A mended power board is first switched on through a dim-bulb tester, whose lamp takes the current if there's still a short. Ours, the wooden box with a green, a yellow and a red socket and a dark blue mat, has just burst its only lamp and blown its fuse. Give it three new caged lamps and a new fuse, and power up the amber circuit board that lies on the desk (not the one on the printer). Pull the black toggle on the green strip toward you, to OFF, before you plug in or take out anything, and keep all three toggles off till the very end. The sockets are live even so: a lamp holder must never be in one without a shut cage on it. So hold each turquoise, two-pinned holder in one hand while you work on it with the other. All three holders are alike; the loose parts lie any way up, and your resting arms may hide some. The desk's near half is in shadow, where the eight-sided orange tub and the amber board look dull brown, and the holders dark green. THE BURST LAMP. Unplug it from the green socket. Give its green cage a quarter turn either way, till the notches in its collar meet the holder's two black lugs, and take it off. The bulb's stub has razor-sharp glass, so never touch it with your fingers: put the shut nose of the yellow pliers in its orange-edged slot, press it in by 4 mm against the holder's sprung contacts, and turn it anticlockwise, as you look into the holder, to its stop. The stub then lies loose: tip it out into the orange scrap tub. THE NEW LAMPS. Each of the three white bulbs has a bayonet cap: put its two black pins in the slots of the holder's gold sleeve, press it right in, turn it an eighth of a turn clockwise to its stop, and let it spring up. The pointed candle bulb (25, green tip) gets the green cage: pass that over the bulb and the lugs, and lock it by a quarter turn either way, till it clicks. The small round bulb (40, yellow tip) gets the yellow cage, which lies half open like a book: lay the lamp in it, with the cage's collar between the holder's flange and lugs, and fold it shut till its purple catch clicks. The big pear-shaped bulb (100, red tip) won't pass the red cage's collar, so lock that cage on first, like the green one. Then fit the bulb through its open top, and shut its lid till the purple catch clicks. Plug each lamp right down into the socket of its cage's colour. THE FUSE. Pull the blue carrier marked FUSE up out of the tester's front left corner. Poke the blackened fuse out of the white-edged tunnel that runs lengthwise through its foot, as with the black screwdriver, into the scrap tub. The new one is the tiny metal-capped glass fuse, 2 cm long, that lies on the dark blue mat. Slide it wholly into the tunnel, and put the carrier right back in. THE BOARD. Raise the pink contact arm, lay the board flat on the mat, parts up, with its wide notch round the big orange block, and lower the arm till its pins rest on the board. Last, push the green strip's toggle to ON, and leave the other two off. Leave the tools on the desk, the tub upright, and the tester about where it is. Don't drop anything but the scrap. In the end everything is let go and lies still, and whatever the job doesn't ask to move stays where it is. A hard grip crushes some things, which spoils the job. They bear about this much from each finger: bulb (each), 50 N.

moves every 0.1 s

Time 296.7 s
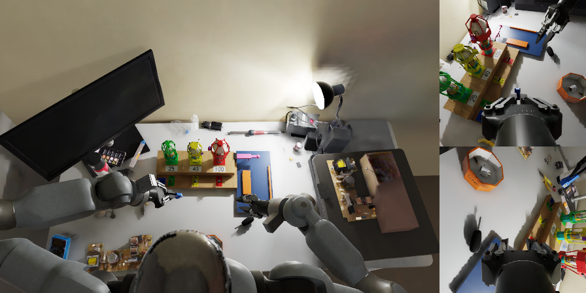C563 R525807342442575531453438563038e619741246 L466789344549584525533508406007e357683291

R514497533492508500500 L478511521507507506494
R515499532492508500500 L478514521507505506494e505489507
R515499532491509500500 L478517522508506507494e507489510
R515498533492508499500 L477517521507506507494
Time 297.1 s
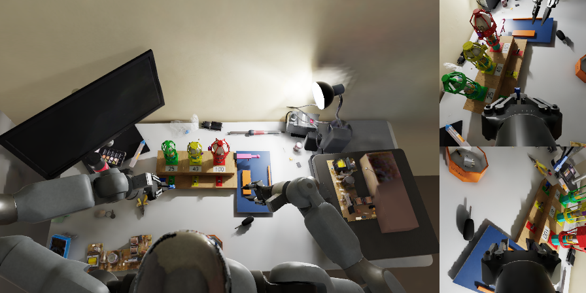C563 R530807353445580526460448575038e616747256 L458794354545584530523522405007e359680293

R514498532492508500500 L477518521507506506494
R515498533491509500500 L477520522508507507494
R515499531491509500500 L477521520507506507494
R515498534490509500500 L479523519506506506494
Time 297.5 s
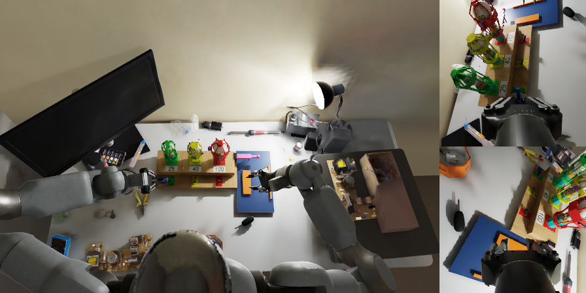C563 R536808364448583521469459586038e612751267 L451800363541584536511535407007e360680297

R517499536488510500500 L479527519506506506494
R514498531491508500500e498493533 L482524513504503505494
R514498530491508500500e500487533 L490524505e503512508
R519500532489509499500 L496528500
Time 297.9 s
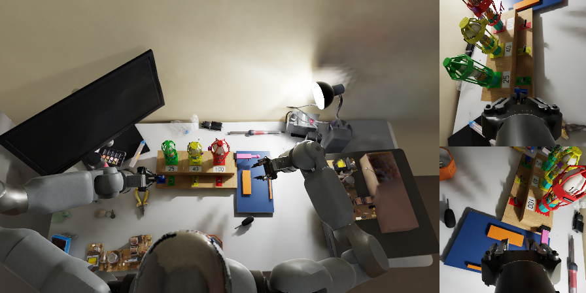C563 R541808374450585513479473594038e610749281 L446809368539583539505540409007e362682301

R516498530492508500500 L498524499
R513498529491508500500e495487531 L498512499
R514500528490509500500e496483534 L499503500
R516498530491508499500
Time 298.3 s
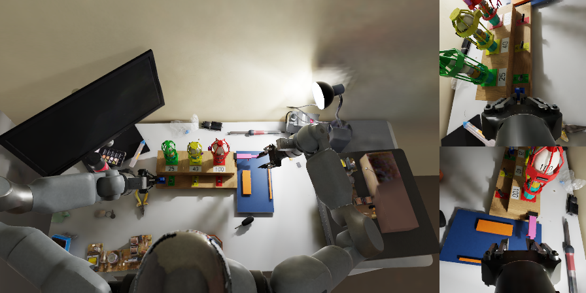C563 R547808385451587507489486598038e607745293 L446813368539584539505540408007e363685303

R510499517495505500500
R506498515496504500500e500486516
R507499514495505500500e501483517
R511498517496505499500
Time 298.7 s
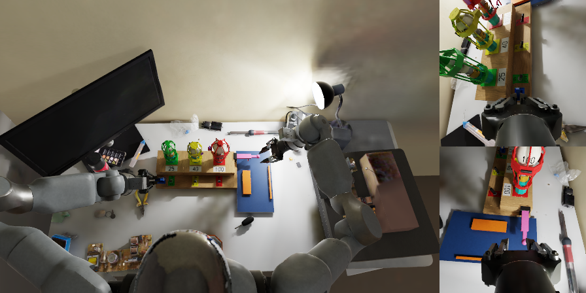C563 R549808390451587503494493600038e606741301 L446813368539584539505540408008e363685303

R509499513497504500500
R504499510497503500500
R503498509498502500500e502484511
R503498508498502500500e504481511
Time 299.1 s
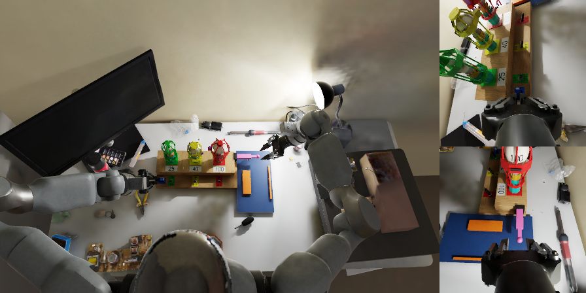C563 R550808393450587501497498600038e605738305 L446813368539584539505540408008e363685303

R509499508498502499500
R507499508498503499500
R503498507
R500498505e502491505
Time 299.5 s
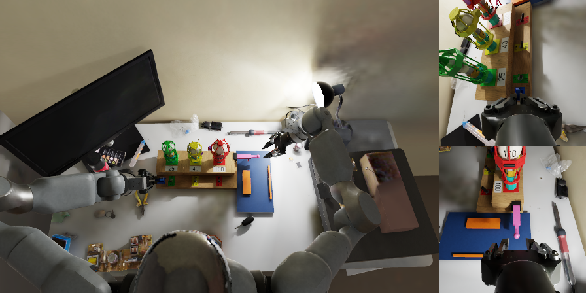C563 R552808395451587500500500600038e605735308 L446814368539584539505540408008e363685303

R501498503e503491503
R503498502
R503498502
R501498502
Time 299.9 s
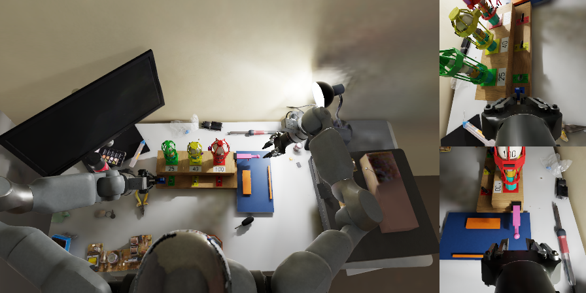C563 R552808395451587500500500600038e605733308 L446814368539584539505540408008e363685303

R501498502
R501498502
R501499502
R500499501
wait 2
L500503500
L500506500500501500494
L500507500
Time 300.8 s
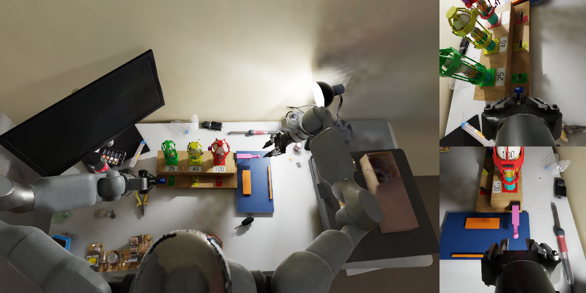C563 R552808396451587500500500600038e605733308 L446815368539584538504540408008e364686304

L500506501
L499503499
L498501499
L497500497
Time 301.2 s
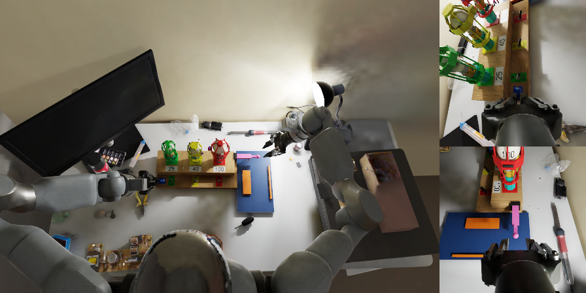C563 R552808396451587500500500600038e605733308 L445816368539584538504540408008e364686305

L495501495
L498500497496500502494
L499501500491500505494
L500502501487500507494
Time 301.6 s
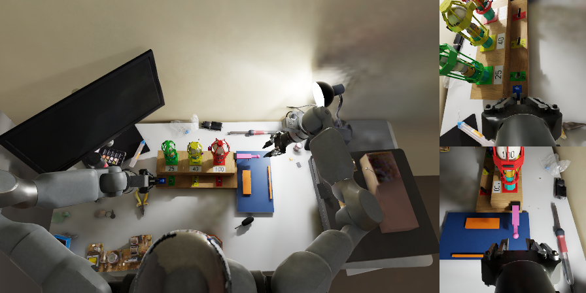C563 R552808396451587500500500600038e605733308 L445816368535588532503533406008e367684307

L500502502486500508494e520493524
L500503503485500509494
L501503503484499509494
L500502502490499505494
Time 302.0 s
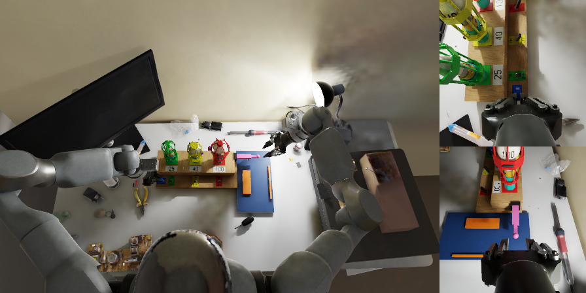C563 R552808396451587500500500600038e605733308 L446817369525596515500516401008e376681317

L500502502491500505494
L500503502488500506494
L501502503490500506494
L499502502495499502494
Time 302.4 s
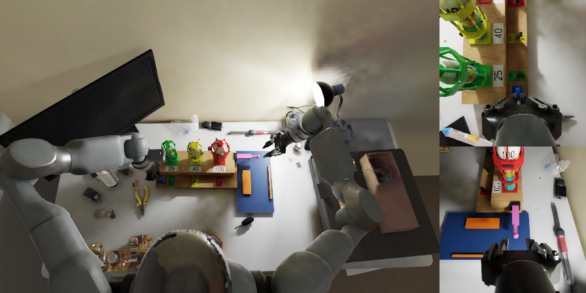C563 R552808396451587500500500600038e605733308 L446818370517598502499502400008e385680325

hold
Le503497501
Le503496501
hold
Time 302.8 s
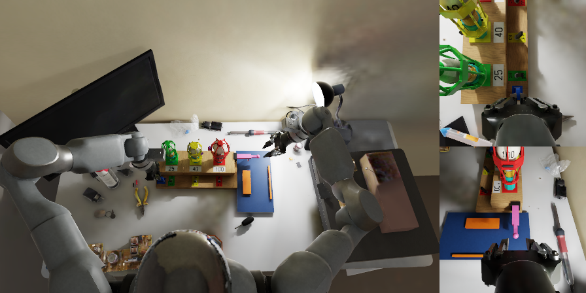C563 R552808396451587500500500600038e605733308 L446818370517598501500501400008e387680325

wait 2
L500502500
L500505500
L500505500
L500506500
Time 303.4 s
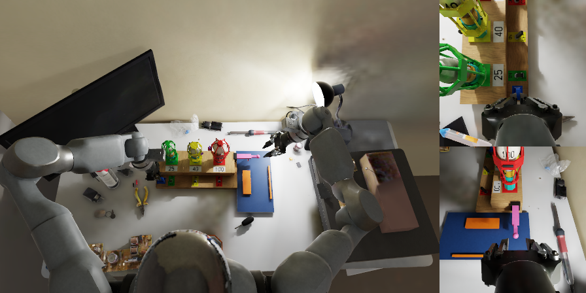C563 R552808396451587500500500600038e605733308 L446819370518598501500501400008e387680326

L501506501e508498505
L501506501e508497505
L500503501
L499502500
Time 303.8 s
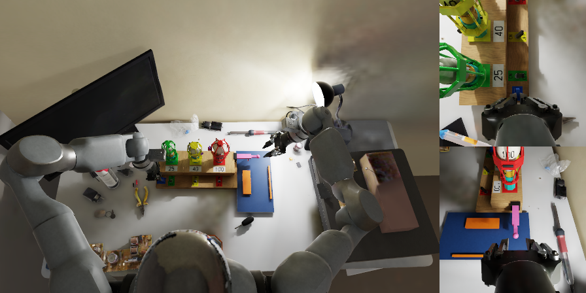C563 R552808396451587500500500600038e605733308 L447820370518598500500500400008e389679327

L499502500
L499503500
L500503500
L500502500
L499502500
L499503500
L500503500501500501521
L500502500501500501521
L500502499500500500517
L500501499500501500505
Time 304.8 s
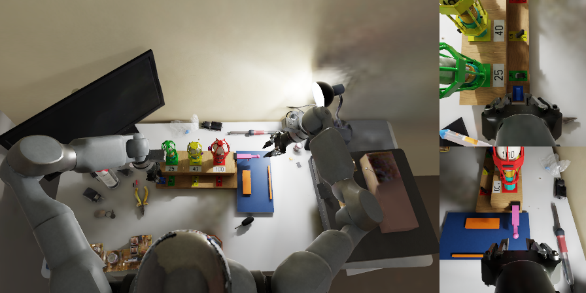C563 R552808396451587500500500600038e605733308 L446820370517599501500501400027e389679327

hold
hold
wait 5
R496508500
R492515499
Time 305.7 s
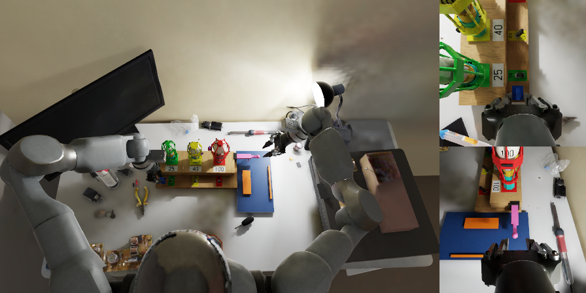C563 R552809396451587501501499600038e605734308 L446821370517599501499501400027e389679327

R490518497499500501500
R492515497
R496509498e501493503
R496507499e503491504
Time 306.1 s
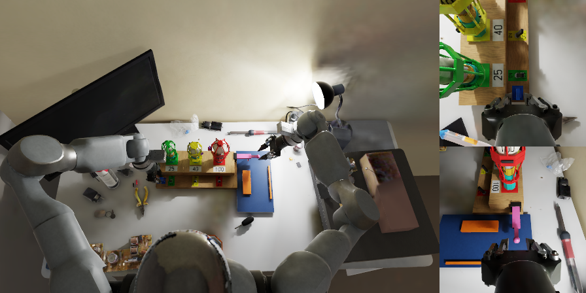C563 R548814395450586500501500600038e604735309 L446821370517599501499501400027e389679327

R499507499
R498507499
R497507499
R496508499
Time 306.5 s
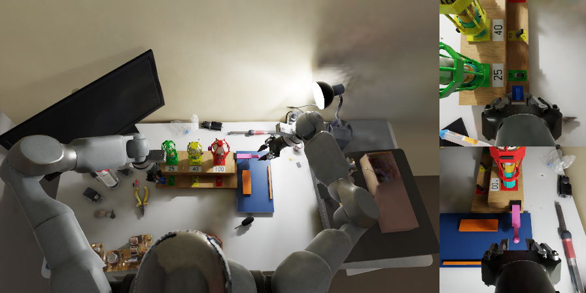C563 R548816395450587501501500600038e604734310 L446821370517599501499501400027e389679327

R496507499e500495504
R496507499e500493504
R500504500500500499461
R502502500500500499461
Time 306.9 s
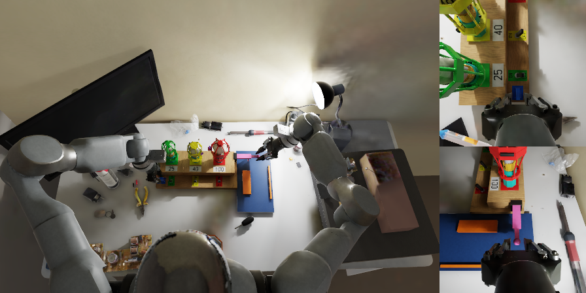C563 R547818395450587500501500600022e604733310 L446821370517599501499501400027e389679327

R501500500500500500471
R501500500500500500484
R501500500500500500484
R501500500500500500484
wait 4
R499488500
R497477500
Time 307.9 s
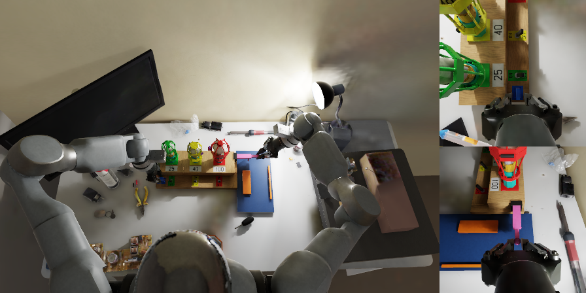C563 R547816395451587500501500600016e604732310 L446821370517599501499501400027e389679327

R493470500
R490470500
R486471500
R482472500e503486505
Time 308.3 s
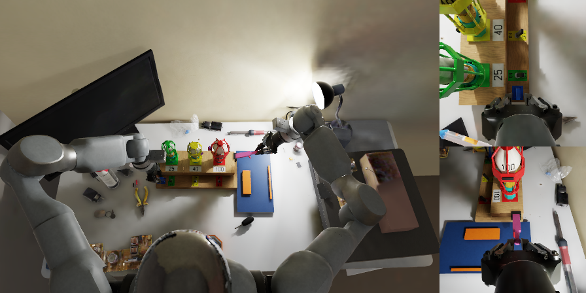C563 R544807395451587500501500600016e606729310 L446821370517599501499501400027e389679327

R478474500e501485507
R476476500
R472480500
R468482500
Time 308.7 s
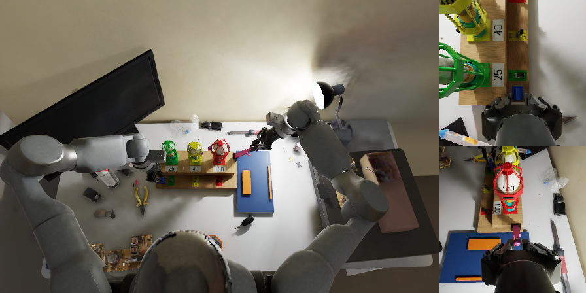C563 R537798395452588500502501600016e606724313 L446821370517599501499501400027e389679327

R467486500
R468490500
R473493500e494493509
R482497500e497491507
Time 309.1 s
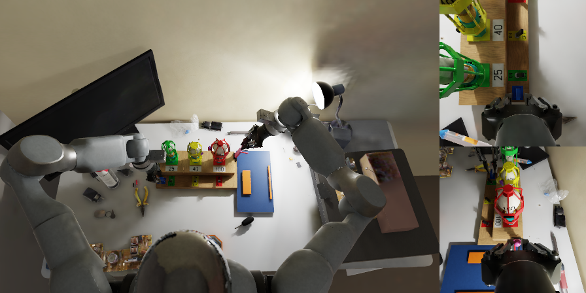C563 R528794395450587500501501600016e605723315 L446821370517599501499501400027e389679327

R487500500
R487501500
R486501500
R487501500
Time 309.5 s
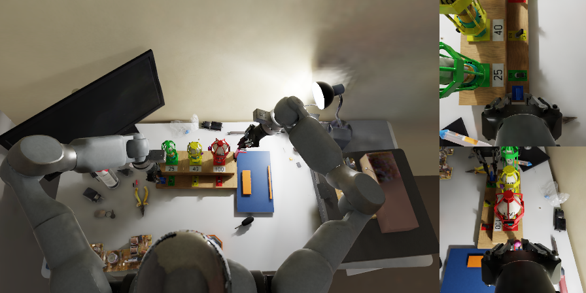C563 R525794395450587500501501600016e604722316 L446821370517599501499501400027e389679327

R488502500
R488502500e497494506
R489502500e497493506
R492502500
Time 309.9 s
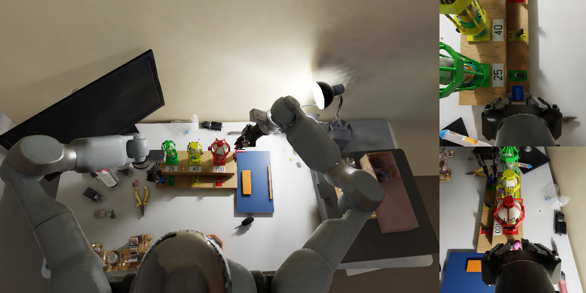C563 R521794395450587500501500600016e603720318 L446821370517599501499501400027e389679327

R494502500
R495502500
R496502500
R496502500
R497502500
R497502500
R497502500
R497502500
R497502500500500500519
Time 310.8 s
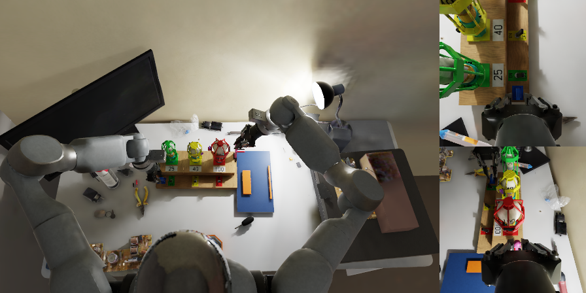C563 R521794395450587500501500600016e603720318 L446821370517599501499501400027e389679327

R497502500500500500519
R497502500500500500517
R498501499500500500506
hold
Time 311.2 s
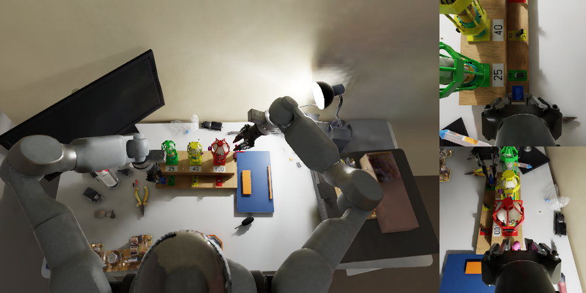C563 R520794395450587500501500600033e603720318 L446821370517599501499501400027e389679327

hold
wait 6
R506490500 L498485499
R511481500 L495470499
R514476503 L497465492499499496520
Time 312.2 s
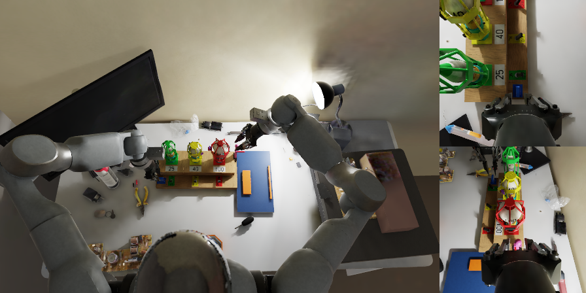C563 R522792394451587500501501600033e604719318 L446815370517599501499501400027e388676325

R512477503 L500469482497499492520
R510482502 L501475478496499492515
R506489502e504486501 L504475478497499492500
R502495501e502487502 L506475474496500490500
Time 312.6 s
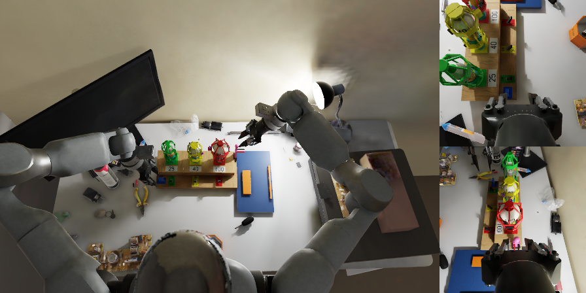C563 R525785395450587500501500600033e606714317 L447802362529596497500497400047e378670315

R502500501 L505475470495500489500
L503485482497499493500
L502487481498498493500
L501484473498498490500
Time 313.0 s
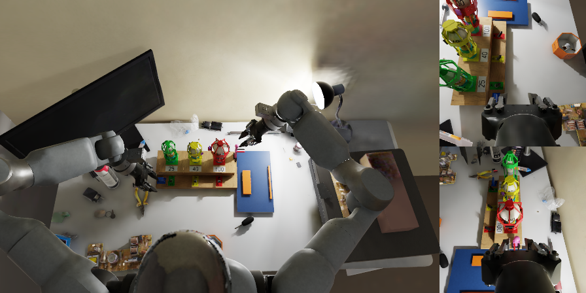C563 R525785395450587500501500600033e606713317 L448796355538592494500493400047e371670307

Re500491502 L499481466497497489500e466515456
Re500490502 L496488464498496490500e465522450
R503500500 L494493465499495490500
L491497463499494490500
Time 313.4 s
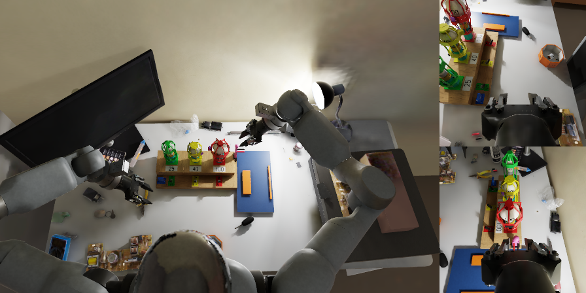C563 R526785395451587501501500600033e607711317 L444791340553585495505491401047e356678286

L495498477499497494500
L492499479500497497500
L484498477503496498500e485540437
Re500491503 L481500467502494497500e488561417
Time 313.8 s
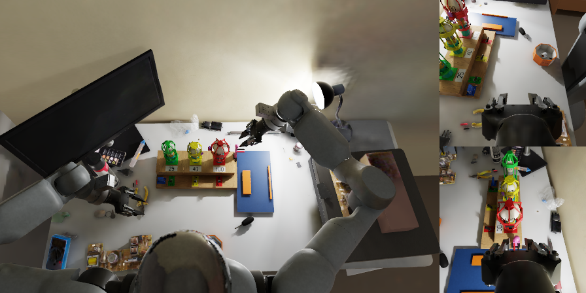C563 R526785395450587500501500600033e607710317 L438791330556583499510492401047e349690265

Re500490503 L492498480501497497500
L488496485502498500500
L480498480503499503500
L478499474502497502500e515546436
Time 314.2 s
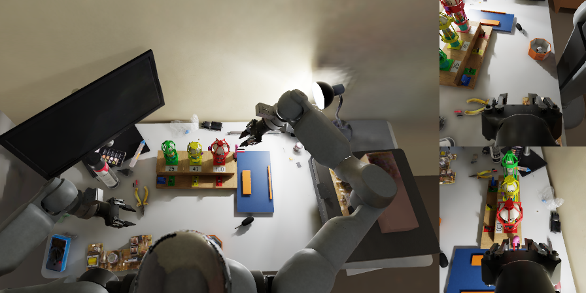C563 R526784395450587501501500600033e607709318 L430791321555584503513495401047e350705243

L488498485e512528461
L488498486502500502500
L478499479503502506500
Re499493502 L475500474503501506500
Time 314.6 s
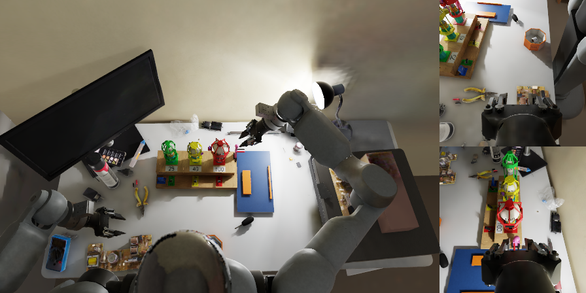C563 R525785395450587500501500600033e607708318 L422791314550587505512499401047e354713228

Re499492502 L486499484502501504500e506490478
L486506485501503504500e501480487
L479512480501506507500
L476516475501506508500
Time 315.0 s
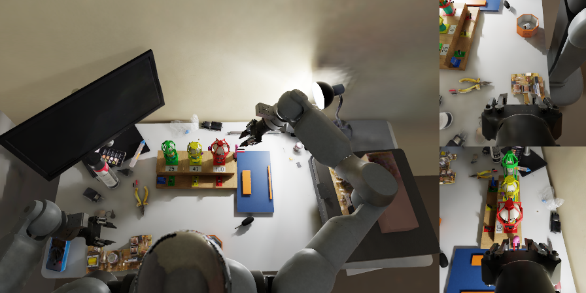C563 R526784395450587501501500600033e607706318 L414794307543590505506503400047e356709220

L481520477500507507500
L484525478499508507500e498477498
L486526481499508506500e495474503
L489517487499505504500
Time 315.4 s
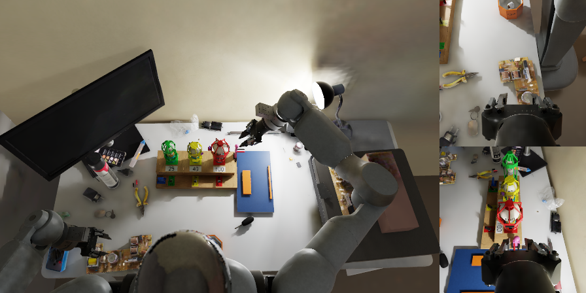C563 R526785395450587500501500600033e607706318 L408803299535594501495503400047e357703218

L491514490500503503500
Re499494502 L491515490500504503500
Re499494502 L492514488499504503500e498491503
L493512491499503503500e497491504
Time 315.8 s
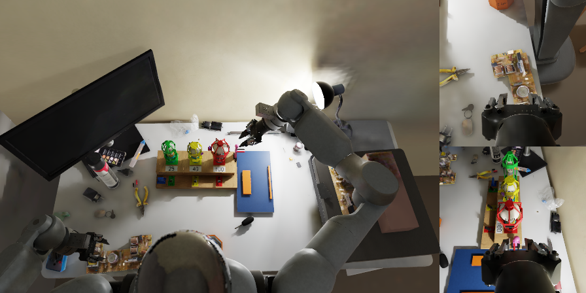C563 R526784395450587501501500600033e607705318 L405808296531595499489503401047e356701218

L494509494499502502500
L495508495500502501500
L495507495500501502500
L496506495499501502500
